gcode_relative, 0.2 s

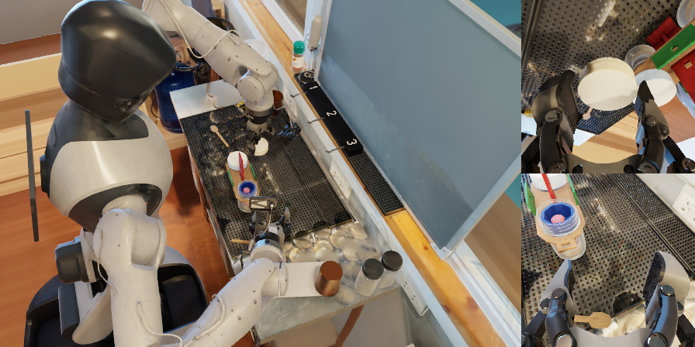R 357 -176 115, 41 86 -31, 91 -42 6, 78. L 406 57 139, 0 0 -100, -81 -59 0, 60. Camera 106 -749 1082, 22 58 -78, 93 -36 0

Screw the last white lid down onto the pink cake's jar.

T1 G91 G1 X-28.0 Y-5.5 Z-6.8 A3.4 B-0.7 C0.3 S78.5
T2 G91 G1 X-1.6 Y-28.8 Z4.0 A0.0 B0.0 C0.0 S20.0
